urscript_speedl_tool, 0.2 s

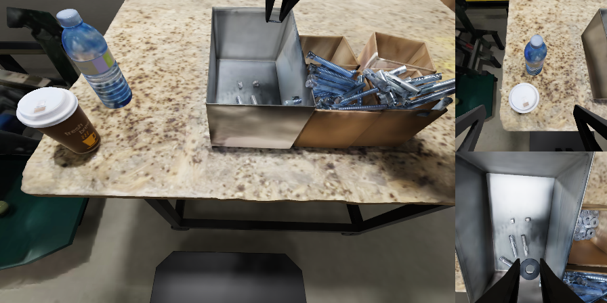R 89 180 401, -3 99 12, 100 2 4, 22. L -274 85 207, 1 76 65, 100 0 -1, 99. Base. Camera 358, 2 85 52, 100 -2 0

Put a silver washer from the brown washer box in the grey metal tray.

speedl(in_tool([-0.021, -0.129, 0.022, -0.11, -0.13, -0.02]), a=5) # right
rq_move(207) # right
speedl(in_tool([0.000, 0.000, 0.000, 0.00, 0.00, 0.00]), a=5) # left
rq_move(2) # left
set_base([0.000, 0.000, 0.00])
